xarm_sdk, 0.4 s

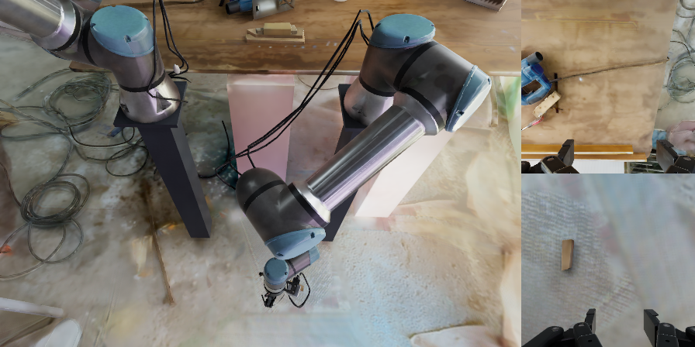R -321 -55 -683, 1 -1 -100, -94 34 -1, 54. L 375 350 406, 45 0 -89, 0 100 0, 88. Camera -616 -16 607, 55 2 -84, 3 -100 0
right.set_servo_cartesian([-320.6, -55.0, -683.0, -179.6, -0.2, -110.0])
right.set_gripper_position(528)
left.set_servo_cartesian([374.6, 350.2, 406.1, 179.8, 27.0, -180.0])
left.set_gripper_position(850)

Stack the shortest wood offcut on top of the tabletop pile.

right.set_servo_cartesian([-264.0, -153.8, -766.2, -179.7, 0.3, -113.4])
right.set_gripper_position(526)
